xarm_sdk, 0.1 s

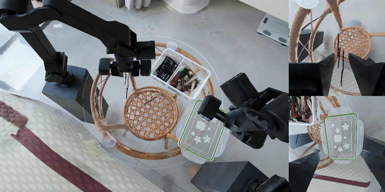R 104 -176 130, 4 16 -99, 1 -99 -16, 86. L 141 191 14, 0 1 -100, 49 -87 -1, 29. Camera -114 -41 721, 29 17 -94, 51 -86 0
right.set_servo_cartesian([104.1, -176.1, 129.9, -170.9, -2.4, 0.0])
right.set_gripper_position(850)
left.set_servo_cartesian([140.5, 191.3, 13.7, -179.6, -0.5, 29.6])
left.set_gripper_position(290)

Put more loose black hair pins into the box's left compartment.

right.set_servo_cartesian([104.1, -176.1, 129.9, -170.9, -2.5, -0.1])
left.set_servo_cartesian([140.4, 191.7, 9.6, -179.6, -0.5, 29.8])
left.set_gripper_position(284)
